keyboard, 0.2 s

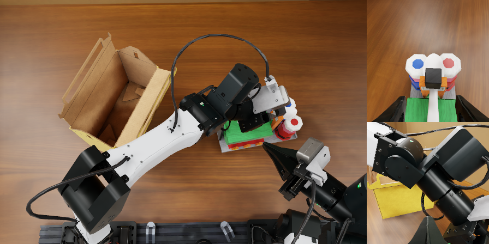R 161 579 137, -71 17 68, 69 -2 72, 0. L 208 720 271, 78 59 21, 23 3 -97, 46. Camera 917, 0 95 31, 100 0 0

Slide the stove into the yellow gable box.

L> r1
